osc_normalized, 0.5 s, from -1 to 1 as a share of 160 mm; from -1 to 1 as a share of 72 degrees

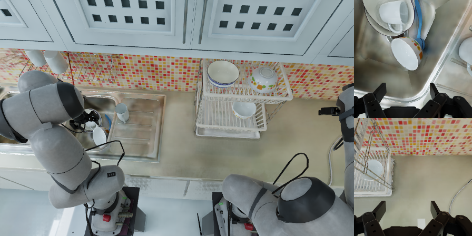R 348 -655 394, 48 -1 -88, -1 -100 0, 88. L 388 500 59, -9 -24 -97, 42 -89 19, 88. Camera -156 -5 1109, 52 1 -85, 5 -100 2

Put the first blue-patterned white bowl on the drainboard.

[0.000, 0.000, 0.000, 0.000, 0.000, 0.000, -0.99, 0.017, 0.101, 0.064, 0.200, -0.171, -0.227, -1.00]
